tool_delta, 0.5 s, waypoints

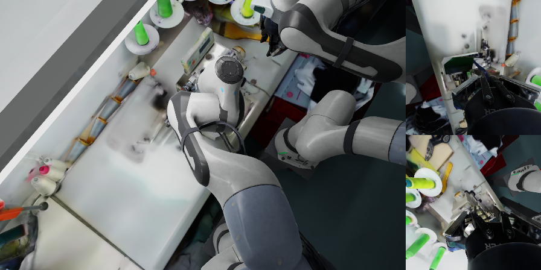R 218 740 462, 0 100 0, 35 0 -94, 52. L -24 828 303, -25 96 14, -78 -28 56, 9. Camera 1098, 0 98 21, 100 0 0

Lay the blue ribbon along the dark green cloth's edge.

R500500500500500500499 L489388549511501489491
